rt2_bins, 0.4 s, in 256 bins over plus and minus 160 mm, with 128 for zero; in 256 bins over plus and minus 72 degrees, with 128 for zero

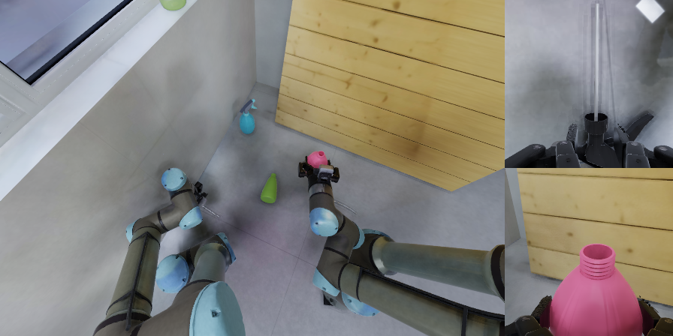R 447 -176 227, 90 -8 -44, -9 -100 0, 81. L 293 342 51, 5 9 -100, -89 45 0, 39. Camera 59 15 965, 41 7 -91, 9 -99 -4

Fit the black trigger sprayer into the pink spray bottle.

0 128 128 128 128 128 128 133 129 130 111 128 127 128 143
